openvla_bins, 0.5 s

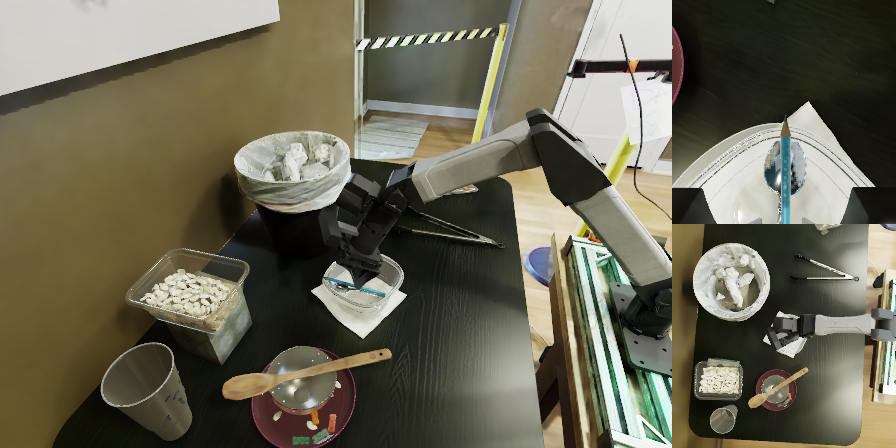R 50 124 760, -46 76 46, -17 -59 79, 30. Camera 637, -4 -79 -61

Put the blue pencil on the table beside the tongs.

130 135 133 127 131 124 102
